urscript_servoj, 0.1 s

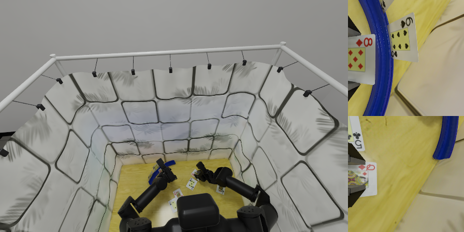R joints -32 -48 58 -103 -56 40 -9, 455 -126 38, 49 41 -77, 65 -76 0, 30. L joints -32 30 -55 -95 96 4 81, 490 151 62, 48 23 -84, 53 -84 8, 62. Camera -64 75 1297, 70 -4 -72, -9 -100 -3
servoj([-0.5618, -0.8296, 1.0057, -1.8001, -0.9804, 0.6998, -0.1625]) # right
rq_move(182) # right
servoj([-0.5503, 0.5246, -0.9662, -1.6640, 1.6717, 0.0768, 1.4072]) # left
rq_move(106) # left

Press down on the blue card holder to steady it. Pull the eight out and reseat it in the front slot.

rq_move(183) # right
servoj([-0.5569, 0.4904, -1.0404, -1.6349, 1.5003, 0.0350, 1.3521]) # left
rq_move(121) # left
